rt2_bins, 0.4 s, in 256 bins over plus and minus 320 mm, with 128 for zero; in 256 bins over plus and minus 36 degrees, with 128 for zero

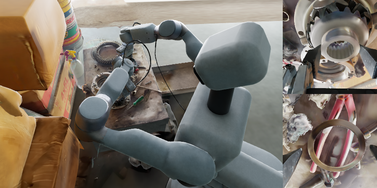R 621 -415 22, 0 0 -100, 98 -21 0, 101. L 525 -108 127, 33 -12 -94, 34 94 0, 57. Camera 61 430 1016, 29 -54 -79, -88 -48 0

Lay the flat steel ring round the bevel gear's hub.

0 128 128 127 129 128 128 59 128 128 128 128 127 128 217
